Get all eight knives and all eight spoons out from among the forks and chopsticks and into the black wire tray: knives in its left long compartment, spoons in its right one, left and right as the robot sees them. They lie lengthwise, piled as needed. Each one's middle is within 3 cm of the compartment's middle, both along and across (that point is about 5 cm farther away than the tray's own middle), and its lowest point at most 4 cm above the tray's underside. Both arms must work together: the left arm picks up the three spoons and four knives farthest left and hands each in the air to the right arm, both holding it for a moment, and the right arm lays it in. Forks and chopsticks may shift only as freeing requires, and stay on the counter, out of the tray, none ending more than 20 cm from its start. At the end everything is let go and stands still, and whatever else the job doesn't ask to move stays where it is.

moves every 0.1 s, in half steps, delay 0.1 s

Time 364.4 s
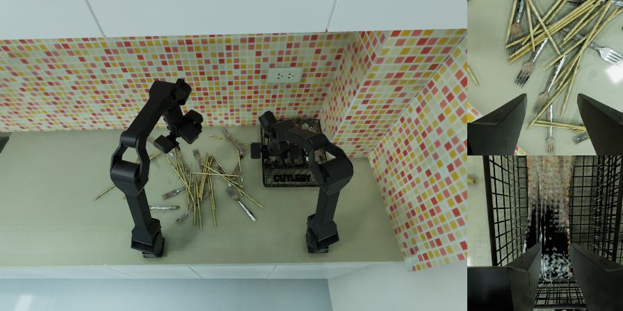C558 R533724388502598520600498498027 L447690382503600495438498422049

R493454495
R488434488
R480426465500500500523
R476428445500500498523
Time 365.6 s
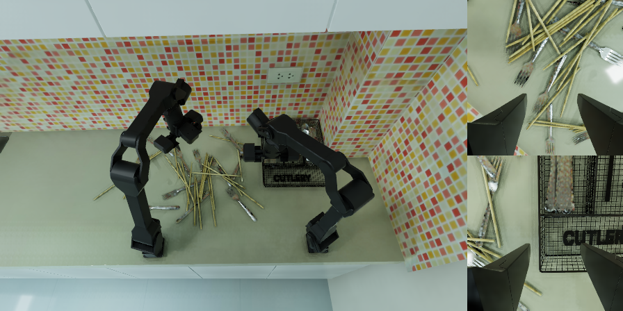C558 R525699369503598520600497498049 L447690382503600495438498422049

hold
hold
hold
hold
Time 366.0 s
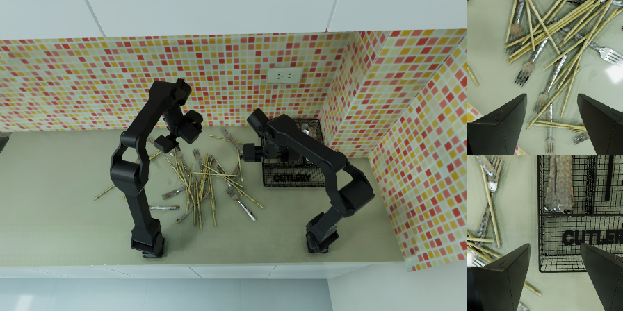C558 R525699369503598520600497498049 L447690382503600495438498422049

hold
hold
hold
hold
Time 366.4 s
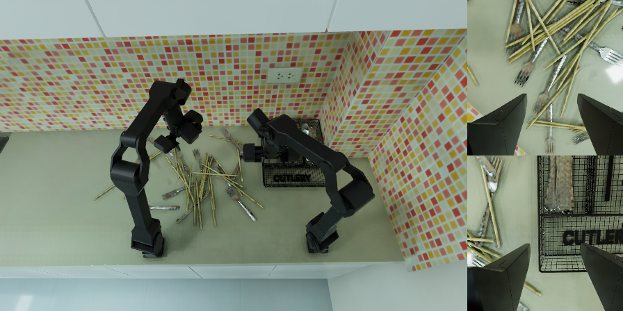C558 R525699369503598520600497498049 L447690382503600495438498422049

hold
hold
hold
hold
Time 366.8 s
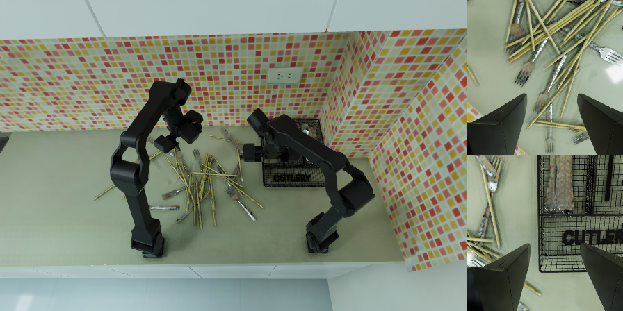C558 R525699369503598520600497498049 L447690382503600495438498422049

done
